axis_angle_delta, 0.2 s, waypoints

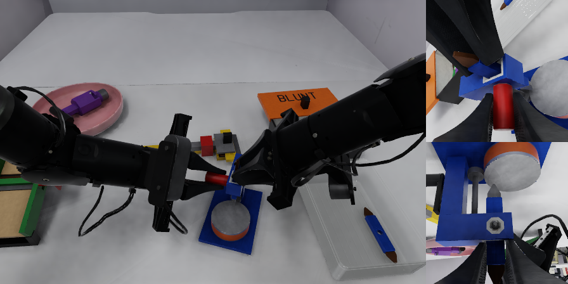R 274 -75 118, 21 68 -70, -95 31 1, 16. L 286 -34 90, 20 -86 -46, -68 22 -70, 15. Camera -2 -16 427, 74 -4 -67, -5 -100 0

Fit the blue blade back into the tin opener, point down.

right position: 0.0 0.1 0.1; rotation: 0.87 -0.06 0.49 0.2; gripper: 0.0
left position: 0.1 -0.5 0.0; rotation: -0.30 -0.04 -0.95 1.5; gripper: 0.0
